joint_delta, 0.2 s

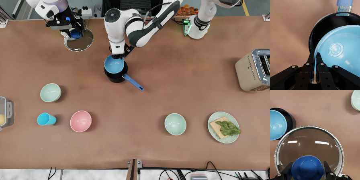R joints 26 -35 7 -143 5 107 26, 296 -311 333, 0 0 -100, 9 -100 0, 63. L joints -40 35 -27 -91 15 121 -120, 326 -81 152, -5 -2 -100, 76 -66 -3, 7. Camera 827 26 940, -32 -1 -95, 0 100 -1

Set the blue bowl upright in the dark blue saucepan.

R500500500500500500500459 L478505517512529499474494
